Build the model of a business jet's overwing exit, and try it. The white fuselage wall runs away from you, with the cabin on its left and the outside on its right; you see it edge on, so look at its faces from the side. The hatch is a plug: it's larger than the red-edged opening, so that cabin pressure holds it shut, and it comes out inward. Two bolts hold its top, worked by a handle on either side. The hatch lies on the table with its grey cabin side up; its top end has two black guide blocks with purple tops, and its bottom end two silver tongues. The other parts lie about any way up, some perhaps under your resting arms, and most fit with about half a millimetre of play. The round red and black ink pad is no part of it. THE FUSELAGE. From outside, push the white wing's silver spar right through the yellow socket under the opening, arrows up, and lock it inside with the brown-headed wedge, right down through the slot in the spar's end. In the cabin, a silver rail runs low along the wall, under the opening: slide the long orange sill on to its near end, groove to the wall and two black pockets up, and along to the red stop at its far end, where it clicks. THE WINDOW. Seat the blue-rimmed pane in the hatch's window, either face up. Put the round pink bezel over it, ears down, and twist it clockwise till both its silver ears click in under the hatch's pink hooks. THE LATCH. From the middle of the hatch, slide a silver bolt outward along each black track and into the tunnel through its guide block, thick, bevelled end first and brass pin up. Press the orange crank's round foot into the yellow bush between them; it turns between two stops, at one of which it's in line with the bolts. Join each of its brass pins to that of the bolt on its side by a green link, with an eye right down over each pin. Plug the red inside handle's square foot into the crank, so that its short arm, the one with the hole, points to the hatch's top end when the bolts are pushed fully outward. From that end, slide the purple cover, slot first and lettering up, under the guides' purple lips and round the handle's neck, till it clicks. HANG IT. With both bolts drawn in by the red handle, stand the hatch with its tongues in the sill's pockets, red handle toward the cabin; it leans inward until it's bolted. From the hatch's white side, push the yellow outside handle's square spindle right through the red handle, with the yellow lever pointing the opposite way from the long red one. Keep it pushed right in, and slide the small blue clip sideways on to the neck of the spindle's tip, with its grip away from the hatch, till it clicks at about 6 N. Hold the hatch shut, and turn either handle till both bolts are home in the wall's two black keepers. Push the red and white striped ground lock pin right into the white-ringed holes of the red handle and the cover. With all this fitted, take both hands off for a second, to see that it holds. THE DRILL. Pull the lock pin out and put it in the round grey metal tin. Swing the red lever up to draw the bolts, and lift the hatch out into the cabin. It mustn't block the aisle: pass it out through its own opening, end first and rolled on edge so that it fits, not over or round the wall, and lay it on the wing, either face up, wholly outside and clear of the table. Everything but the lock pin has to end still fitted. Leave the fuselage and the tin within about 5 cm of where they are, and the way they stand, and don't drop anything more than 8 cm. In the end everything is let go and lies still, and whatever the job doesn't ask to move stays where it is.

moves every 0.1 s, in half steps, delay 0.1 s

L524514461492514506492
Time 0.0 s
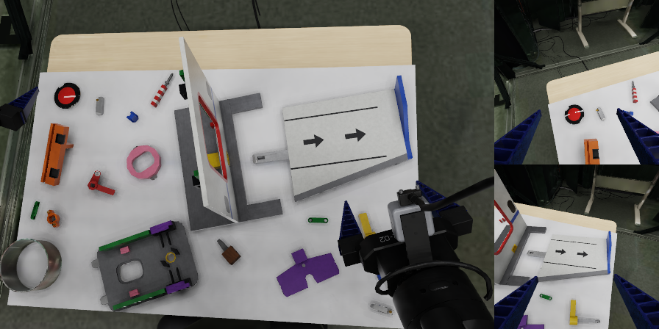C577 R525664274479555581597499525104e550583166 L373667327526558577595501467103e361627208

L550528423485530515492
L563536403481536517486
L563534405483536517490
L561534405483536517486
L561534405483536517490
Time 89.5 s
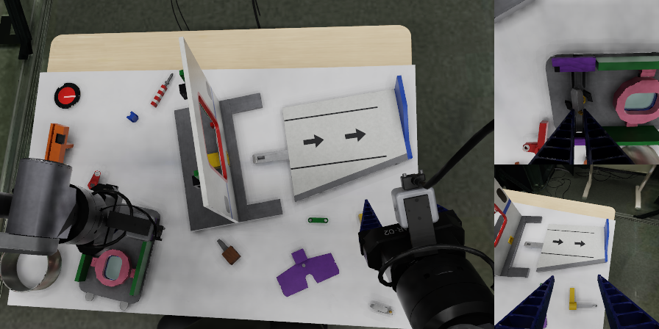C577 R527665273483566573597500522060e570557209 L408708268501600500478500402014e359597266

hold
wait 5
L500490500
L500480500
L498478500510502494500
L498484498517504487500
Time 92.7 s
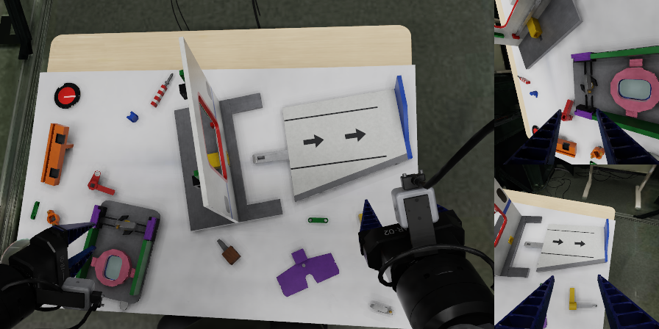C577 R527665273483566573597500522060e570557209 L404690262537579549480558421049e346603178

hold
hold
hold
L504500498501502478500
L506500498502502456500
L498508498502498452500
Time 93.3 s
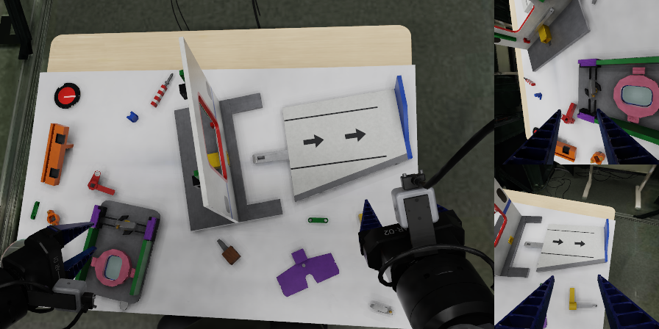C577 R527665273483566573597500522060e570557209 L405688261547573550489561422050e343600179

L500508498503494450500
L502508496504488452500
L500510494504484454500
L506508494502478454500e510538540
L504510496502474456500e523548523
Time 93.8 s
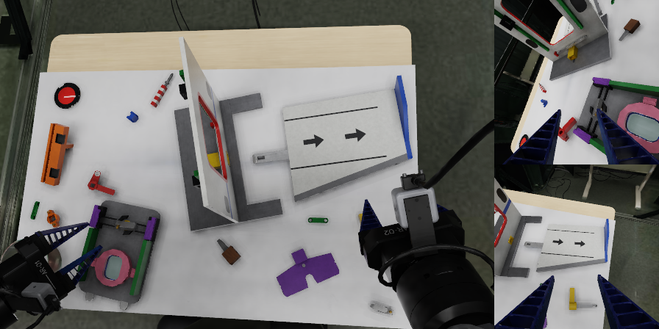C577 R527665273483566573597500522060e570557209 L406688262568543560527561426050e334599194

L506508496500470460500
L506508496496466462500
L504506498490462466500
L504508494486458471500
L504506496483456475500
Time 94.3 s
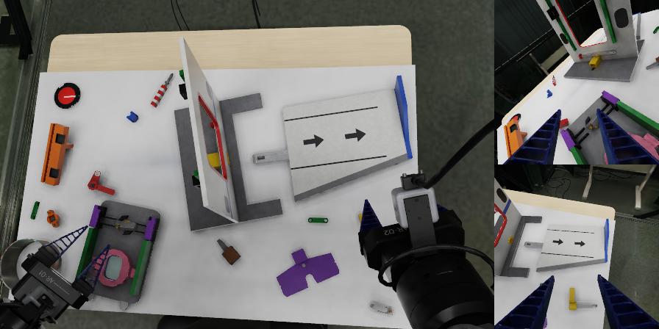C577 R527665273483566573597500522060e570557209 L407689261557523579567543439050e344610191

L504504498477456477500
L504502498471458481500
L506500498469460486500
L506500500465462488500
L506498500459466490500e566474421
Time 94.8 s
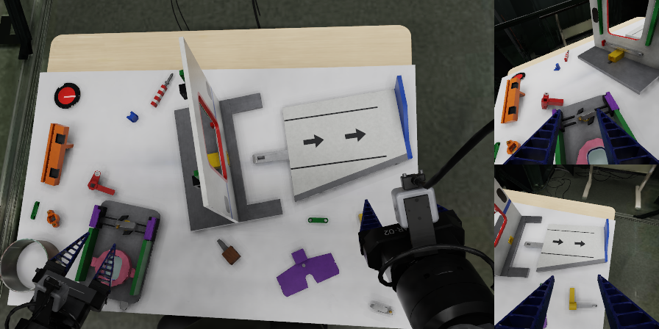C577 R527665273483566573597500522060e570557209 L408691260529537588591519462050e355610176

L502500500462474494500e580474424
L504490504476484493500
L495486510484484495500
L500496502480488497500
L504498504470488496500e438520547
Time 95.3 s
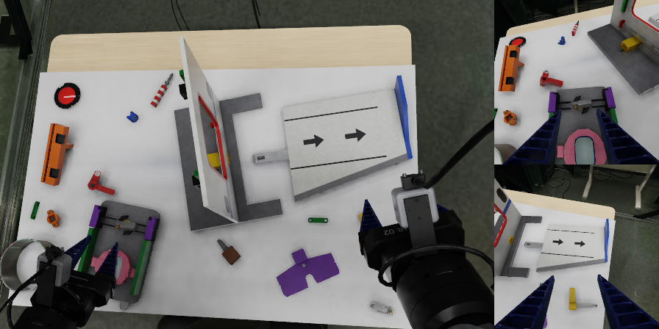C577 R527665273483566573597500522060e570557209 L408692259515560579597507477050e369606163

L512498501476496497500e440522549
L516492507470496498500
L510500497476496497500
L511486515
L506498500
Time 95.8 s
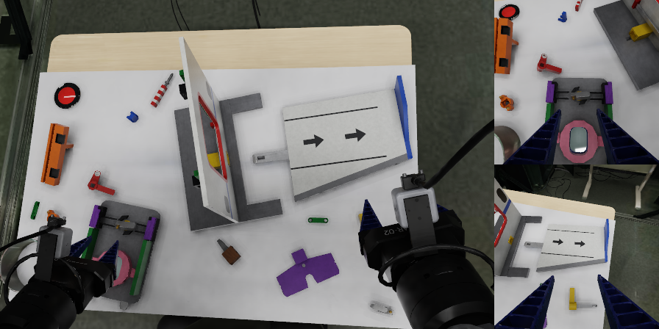C577 R527665273483566573597500522060e570557209 L408692259511576564598500482050e359611173

L504498500
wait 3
L504524508502500500500
L505544514
L503538512502500500500
L501530512
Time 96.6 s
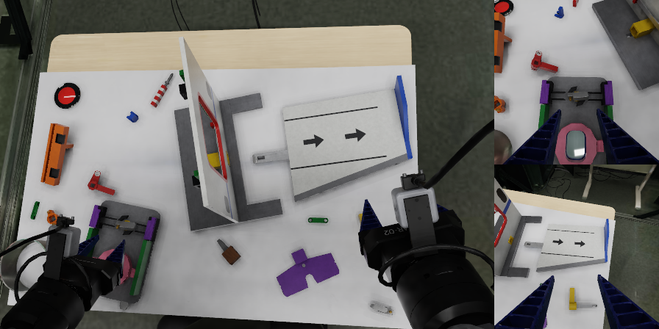C577 R527665273483566573597500522060e570557209 L409697260512576564598500482050e361613174

L501530512504500500500
L501528512
L500524508
L501518510
L501514510
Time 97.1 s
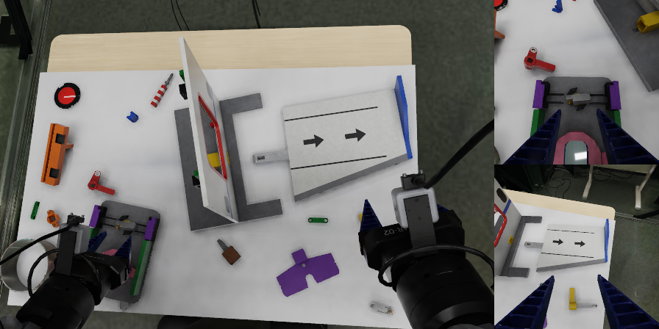C577 R527665273483566573597500522060e570557209 L410704262512575565598500482050e363616176

L503512512
L503512512
L501512512
L501508510e512506499
L502504506e512504497
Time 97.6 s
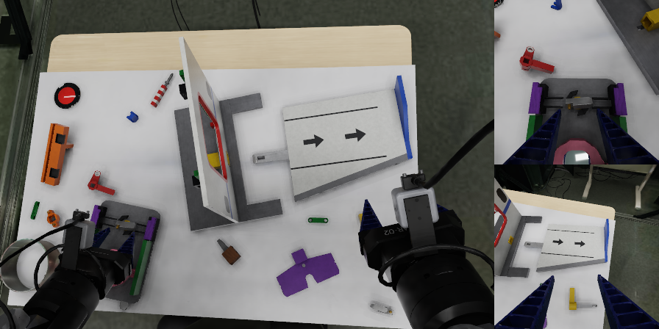C577 R527665273483566573597500522060e570557209 L410707264512575566598500482050e365617178

hold
hold
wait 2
L500504502
L500506506
L500506508
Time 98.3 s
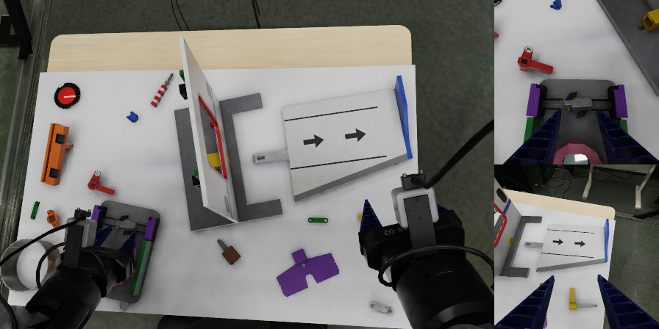C577 R527665273483566573597500522060e570557209 L410707264512575565598500482050e366618177

L501506512
L503508510
L503506510
L502502508
L500500506
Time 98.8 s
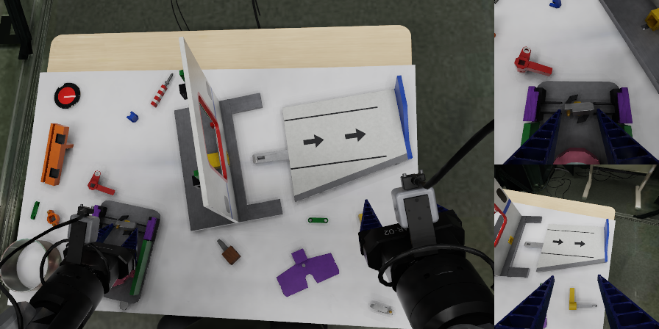C577 R527665273483566573597500522060e570557209 L410709266512575565598500482050e367619179

hold
hold
hold
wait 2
L500500500502498500495
L500500500502498500495
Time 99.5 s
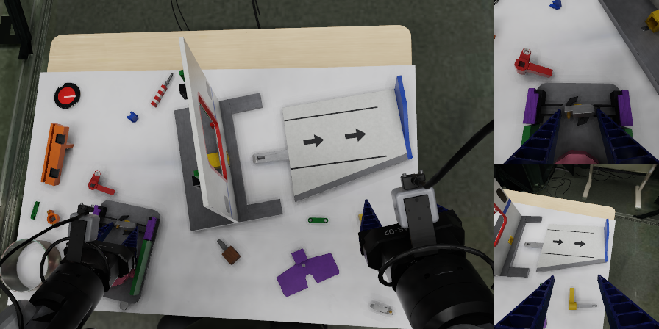C577 R527665273483566573597500522060e570557209 L410709267512574566598500482049e367620179

L500502496500500500490
L498502496498500500490
L498502498498500500490
L498500498500500500490
L498500498500500500495
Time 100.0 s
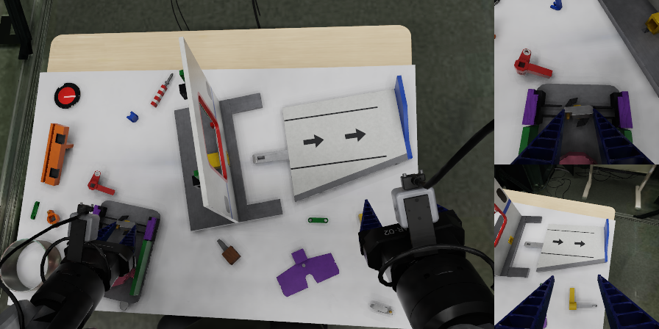C577 R527665273483566573597500522060e570557209 L411709267512574566599500483039e367620179

L500502496500500500495
L498502496500500502495
L498502496500500502505
hold
hold
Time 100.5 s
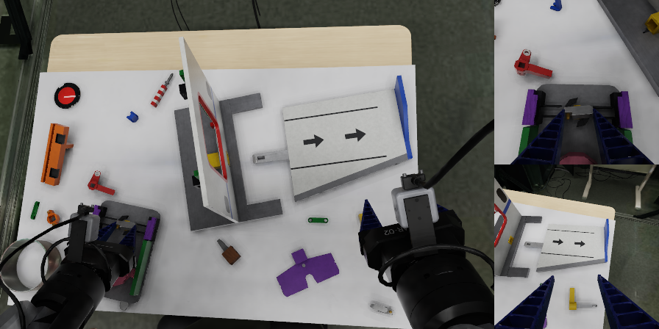C577 R527665273483566573597500522060e570557209 L411709267512574567598500483039e367620179

hold
L498486498
L498470498
L502460500
L504460498
L504476498
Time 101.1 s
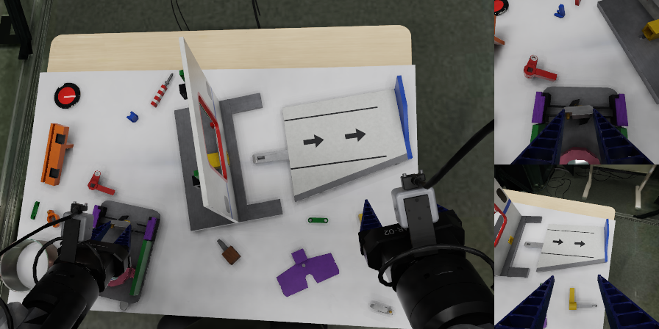C577 R527665273483566573597500522060e570557209 L410704267511574566599501483039e366618178

L504492498
hold
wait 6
L503482510490492495500
L505466518480484491500
L510460540475476487500
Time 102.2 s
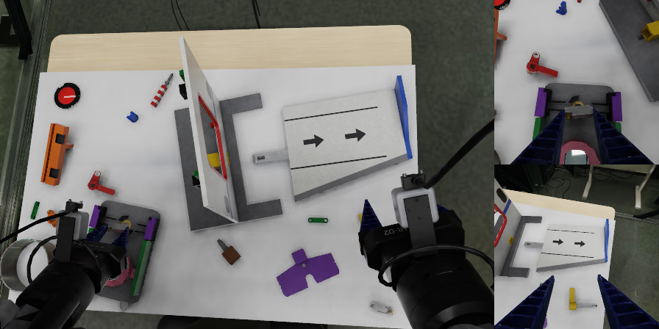C577 R527665273483566573597500522060e570557209 L410701266510578561599497487039e365619180

L510472546469468486500
L511480552467466486500
L511486550467466484500
L506492548467466486500
L504496546465464486500
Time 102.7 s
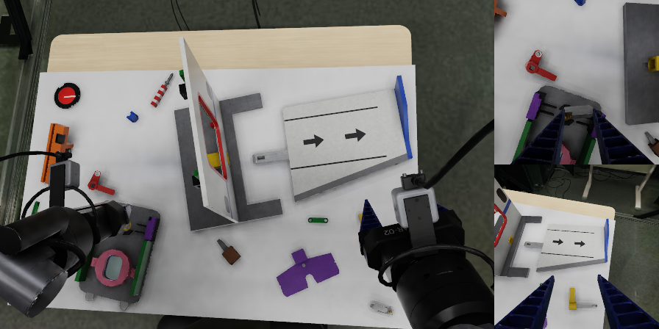C577 R527665273483566573597500522060e570557209 L413696274507593537597485518039e372629197

L506496546465464486500e522518613
L506498546463466486500e508506616
L502500546463468488500
L506502542463464486500
L510514542463464484500e509484596
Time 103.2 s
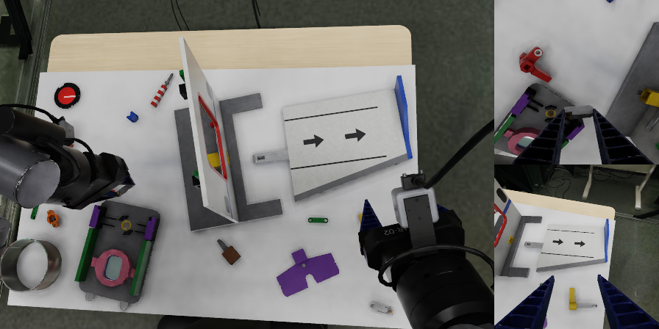C577 R527665273483566573597500522060e570557209 L415696283513599506584485552039e379632223

L508524542463466484500e499474598
L500538540467468490500
L506548534469470490500
L507552518480482493500e503474558
L502552508494494496500e494482534
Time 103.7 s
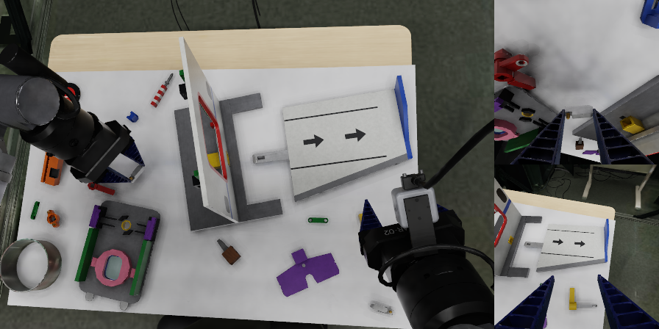C577 R527665273483566573597500522060e570557209 L418704291527595483565495576039e382627243

L496542500
L500526498
L502510504
L504502502
L504500502
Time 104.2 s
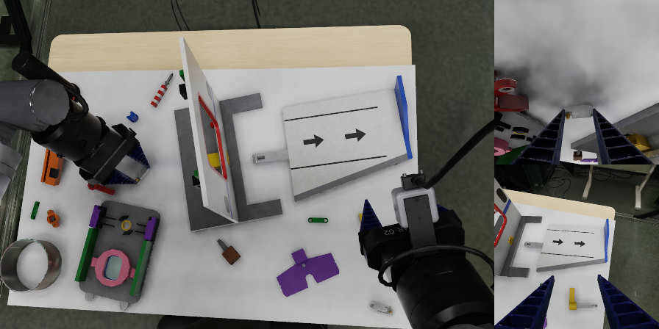C577 R527665273483566573597500522060e570557209 L417712291527594482564496577039e382625247

L504500502
L504500502
L504500502
L504498502
L504498502
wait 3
L502500500500500500514
L502500500500500500512
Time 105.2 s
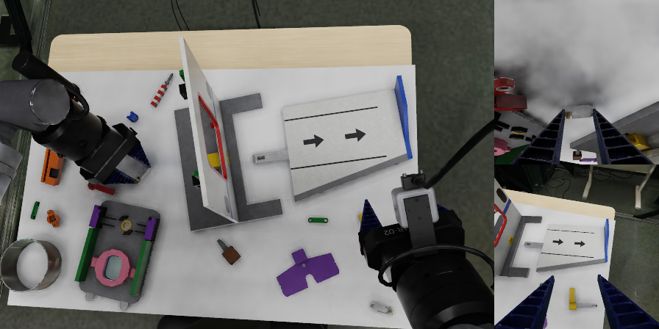C577 R527665273483566573597500522060e570557209 L418712292528594482564495577041e382625247

L500500502500500500508
hold
hold
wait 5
L494478504
L486456509
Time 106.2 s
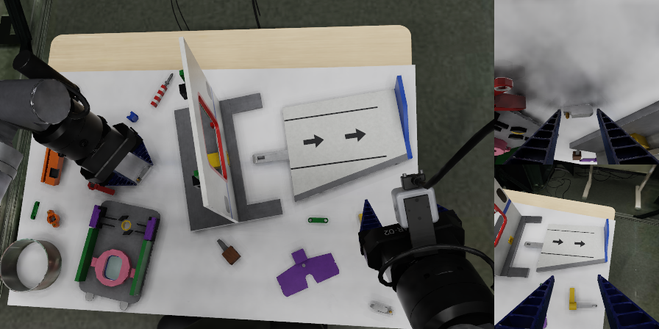C577 R527665273483566573597500522060e570557209 L418711292528594482564496576050e382624248

L486454507504512502500
L492464500506526502500
L498476496508542502500e475486515
L498482498512552503500e475482521
L498488498514556505500
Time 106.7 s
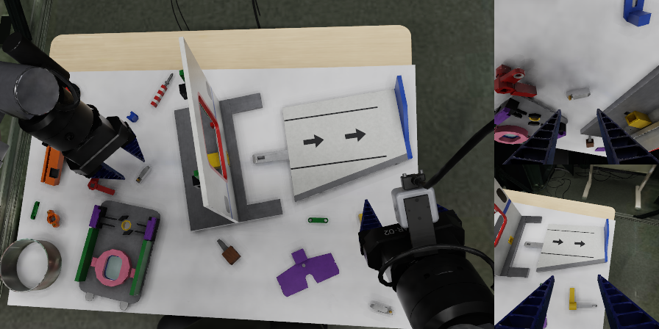C577 R527665273483566573597500522060e570557209 L416702292523596481580493560050e378623249

L504486496512556503500
L502486496512554503500
L500486496514554503500
L500488494514556505500e481486511
L500488496514556505500e479484515
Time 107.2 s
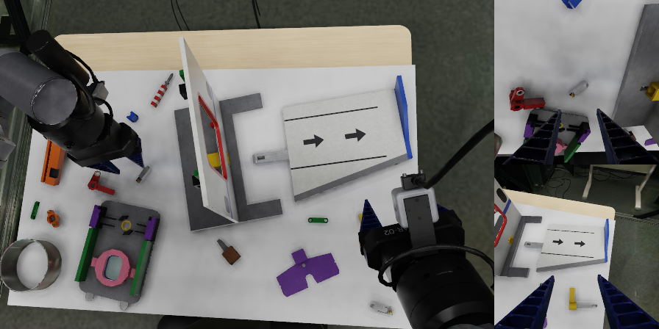C577 R527665273483566573597500522060e570557209 L416699292511598485599491513050e375621252

L502486496514556503500
L504486494512556503500
L504486496512556503496
L502486496512554503500
L502486496514554503500
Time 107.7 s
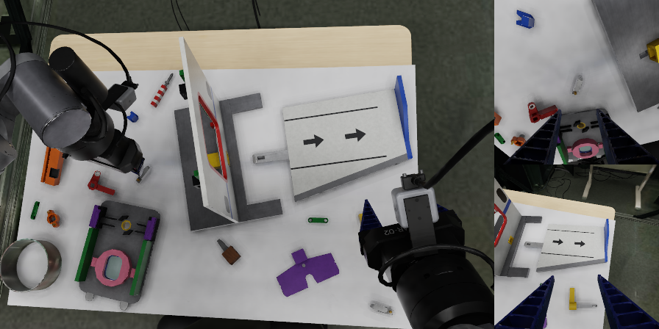C577 R527665273483566573597500522060e570557209 L416696291503600493592495462048e371618254

L502488496514556503500e475480513
L502492498508532502500e483482513
L500496498502510502500
hold
hold
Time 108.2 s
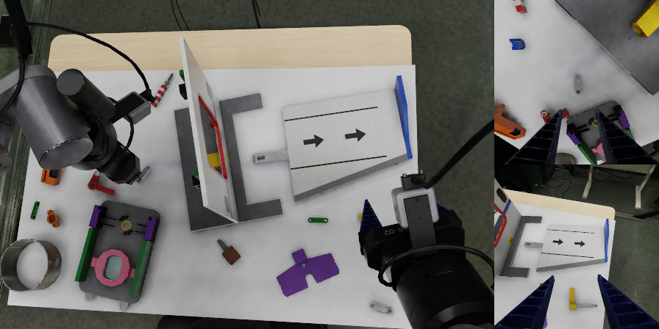C577 R527665273483566573597500522060e570557209 L416694291500600500578500437047e368615255

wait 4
L498524500502496502495
L498548498502492506495
L498538494500494504490
L498534494500496504490
L496536500502494504490
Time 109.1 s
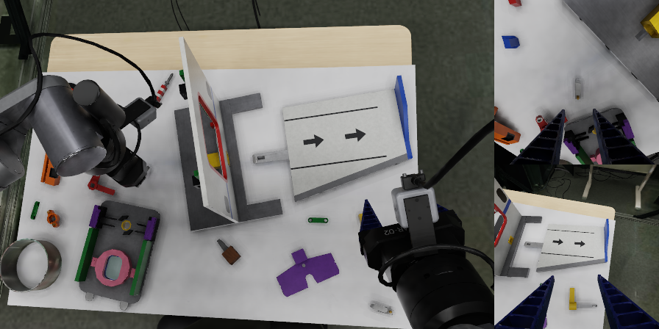C577 R527665273483566573597500522060e570557209 L416700291497600501580503440037e370617254

L498538494500494504490
L498524496500496502491
L498520496500498502494
L496520498
L498520498
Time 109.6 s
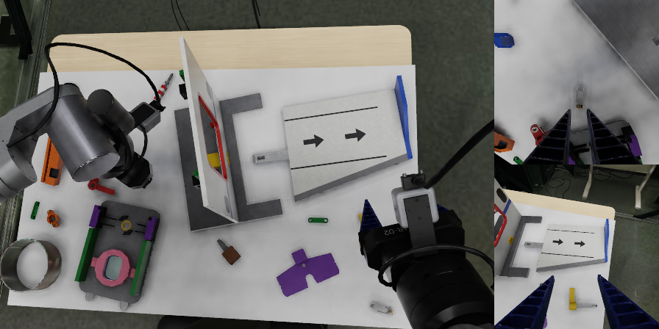C577 R527665273483566573597500522060e570557209 L416706291495600502582505442023e373619254

L498514498
L498514498
L498516498
L498516498
L498516498
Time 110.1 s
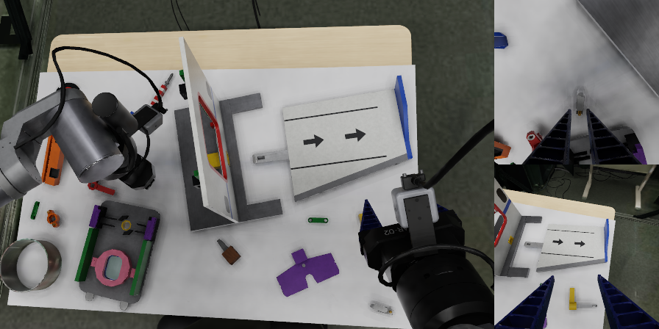C577 R527665273483566573597500522060e570557209 L416710291495600502582506443023e374619253

L498510498
L498506496
L500504496
L500504498
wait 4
L500502498500500500478
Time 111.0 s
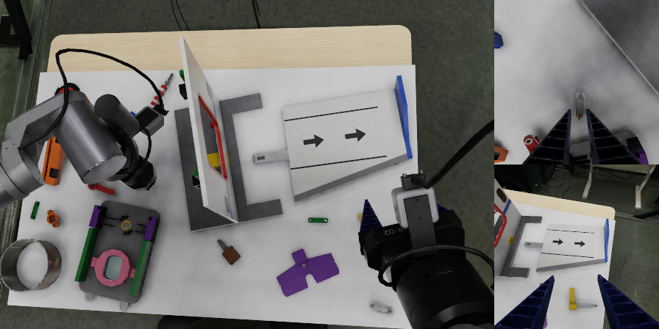C577 R527665273483566573597500522060e570557209 L416711291495600502582506443023e375620253

L500500498500500500478
L500500498500500500490
L500500498500500500492
L498500500500500500492
L498500500500500500492
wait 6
L500468498
L500438496
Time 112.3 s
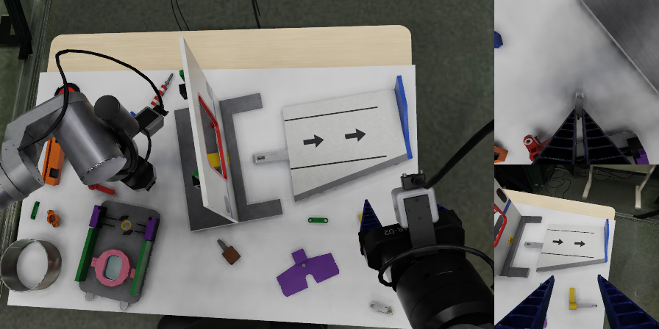C577 R527665273483566573597500522060e570557209 L415710290494600502582506442010e374619253

L499442488500520498492
L497460478498540498492
L492478464498550500492
L492486460498554498492
L490490454496556498492
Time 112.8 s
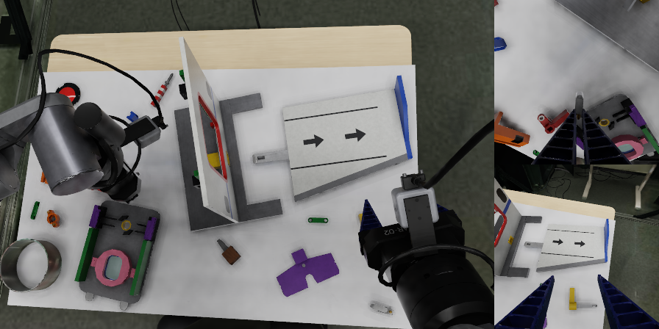C577 R527665273483566573597500522060e570557209 L414700286495600502566505425010e367617253

L488490457498556500492
L490492454498556500492
L490492454496556498492
L490492456496556498492
L490490456498556500492
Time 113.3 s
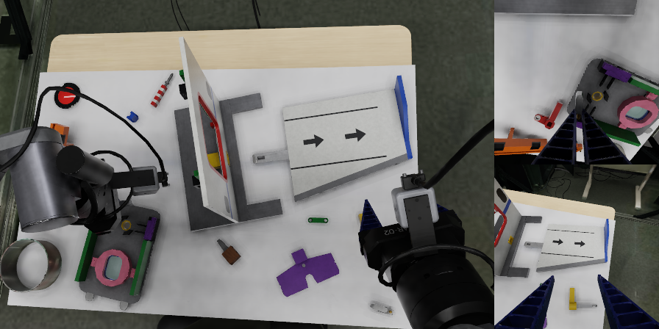C577 R527665273483566573597500522060e570557209 L410698275497600501515501401010e358612252

L492500462498552500492
L494510468498548498492
L495536482500526500492
L498556492500506500492
L498540496
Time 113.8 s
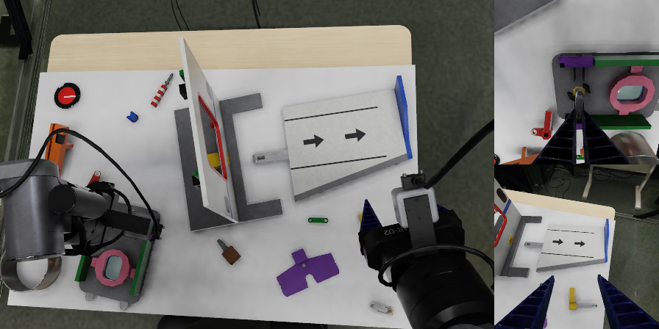C577 R527665273483566573597500522060e570557209 L409702267498600501479500402010e354610251

L498514498
hold
hold
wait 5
L498504502504498502492
L496510502506496504492
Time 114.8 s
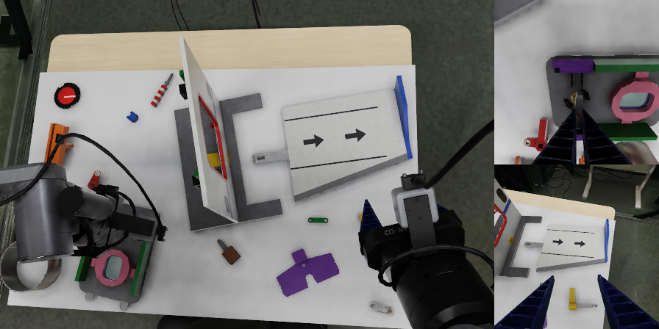C577 R527665273483566573597500522060e570557209 L409705267498600501480500402010e355612250

L494514496506494504492
L500510494
L508506492
L508504496
L506502496
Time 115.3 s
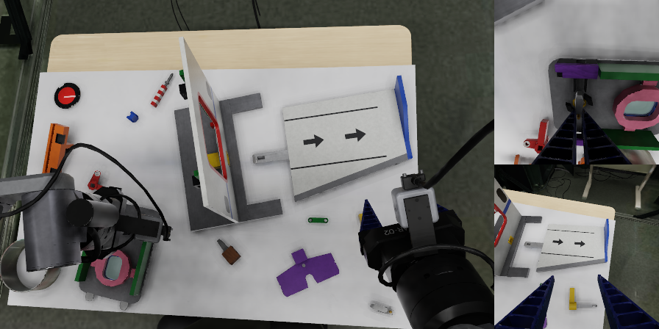C577 R527665273483566573597500522060e570557209 L409707267496600505483504402010e356614249

L508500496
L512500495
L510500497
L512500497
L510500497
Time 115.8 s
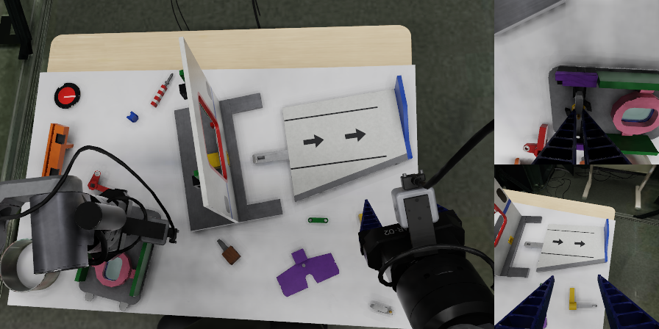C577 R527665273483566573597500522060e570557209 L412708266496600504483504402010e359615249

L506500500
hold
hold
hold
L498500500500500502514
hold
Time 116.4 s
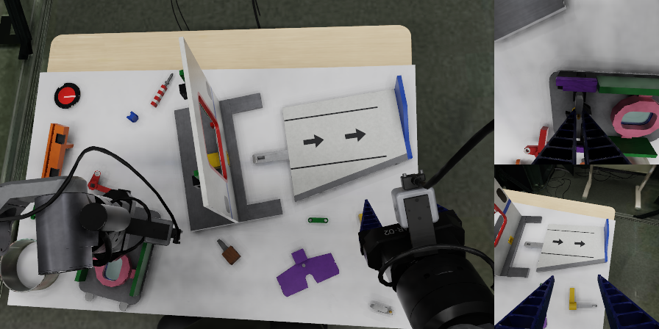C577 R527665273483566573597500522060e570557209 L413708266496600504483504402010e360616249

hold
L498500500500500500492
L498500500500500500491
L500500500500500500494
hold
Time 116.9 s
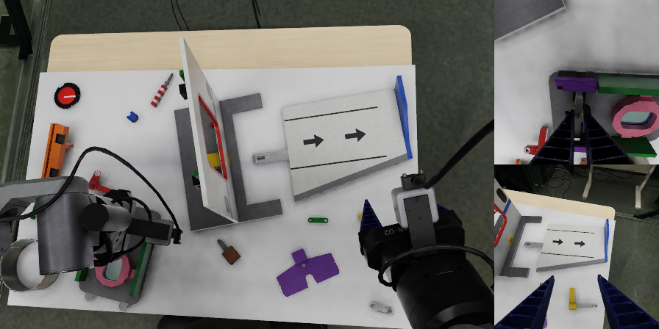C577 R527665273483566573597500522060e570557209 L413708266495600504483503402014e360616249

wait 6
L490498503
L482498505
L476498505
L480496505
L488498501498500498487
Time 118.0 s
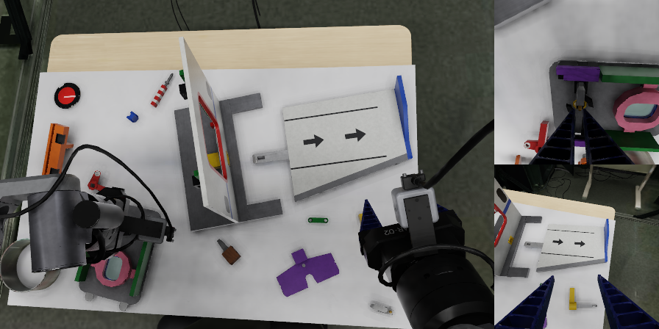C577 R527665273483566573597500522060e570557209 L410707267495600505483504402013e358615249

L498500498498500498487
L508502496
L514502495
L520500493
L518500495
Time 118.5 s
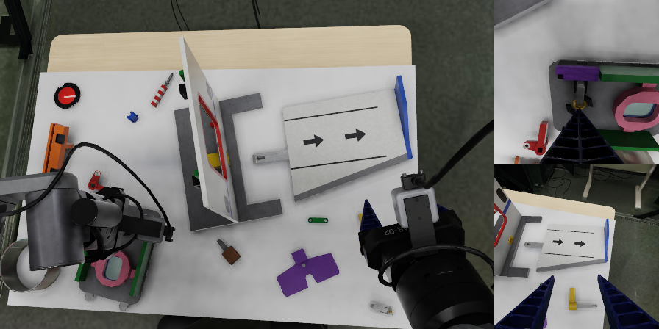C577 R527665273483566573597500522060e570557209 L410707267496600504483503402000e357614249

L518500495
L518500495
L518500495
L518500497
L508488500500500500514
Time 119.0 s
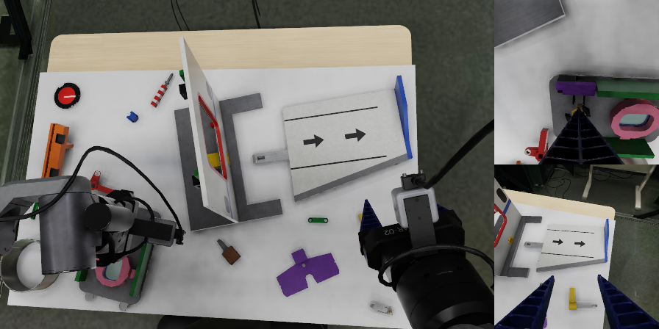C577 R527665273483566573597500522060e570557209 L415707266496600504483503402000e361616250

L498476500500500500507
L496464500500500500519
L500456500502500500514
L504472502502500498510
L502490500
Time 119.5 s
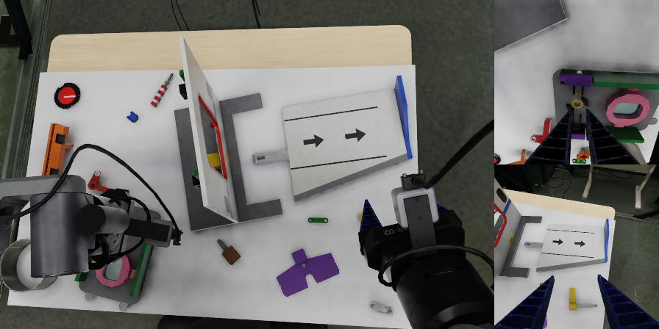C577 R527665273483566573597500522060e570557209 L415701265495600504483503402021e360615251

hold
hold
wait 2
R504526462480504497500 L502474500
R510550423462506494500 L502448498
R507554410456506494494 L504426504
